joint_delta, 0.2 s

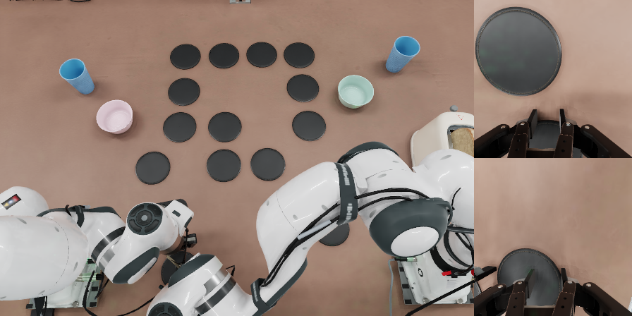R joints 69 56 40 -86 -54 123 -150, -80 172 15, 18 4 -98, -97 -16 -19, 42. L joints 46 -9 -144 -165 -54 169 -55, 19 207 11, -5 -2 -100, 18 -98 1, 36. Camera -90 17 1032, 36 1 -93, -1 -100 -2

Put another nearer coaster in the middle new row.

R493488504495501489489501 L499489499506503494494499
